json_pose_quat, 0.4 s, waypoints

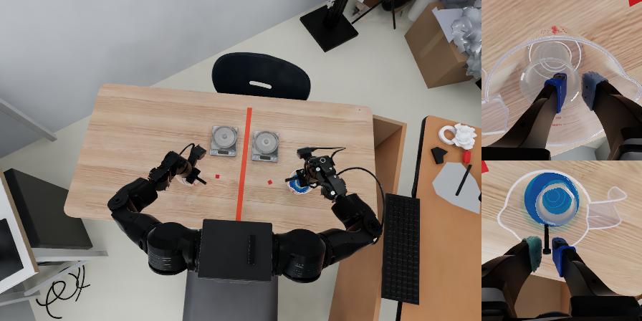R 258 -231 130, -1 1 -100, 27 -96 -1, 7. L 269 181 63, 1 -12 -99, -51 -85 10, 14. Camera -7 -4 1182, 30 0 -96, 5 -100 1
{"right": {"position": [0.258, -0.231, 0.130], "rotation": [0.004, -0.991, -0.136, 0.002], "gripper": 0.007}, "left": {"position": [0.269, 0.181, 0.063], "rotation": [0.058, 0.962, -0.265, 0.022], "gripper": 0.014}}

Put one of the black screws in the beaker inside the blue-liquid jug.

{"right": {"position": [0.261, -0.235, 0.128], "rotation": [0.001, -0.991, -0.131, -0.002], "gripper": 0.000}}
